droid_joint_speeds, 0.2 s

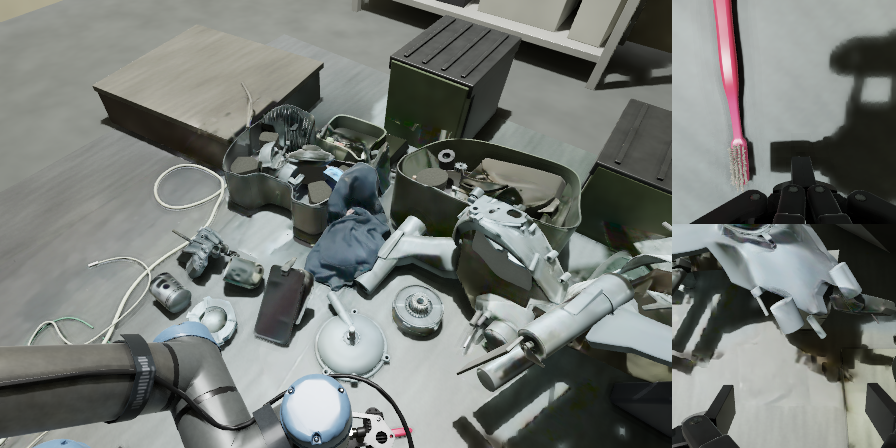R joints -71 -55 -112 -76 83 14, 379 -386 412, 47 2 -88, 4 -100 0, 88. L joints -111 -82 -144 -44 90 25, 243 104 40, 0 0 -100, -73 -68 0, 0. Camera 136 0 822, 52 39 -76, 60 -80 1

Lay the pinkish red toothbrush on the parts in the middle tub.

[0.00, 0.00, 0.00, 0.00, 0.00, 0.00, 0.00, 0.08, -0.34, 0.44, -0.08, 0.01, 0.01, 1.00]
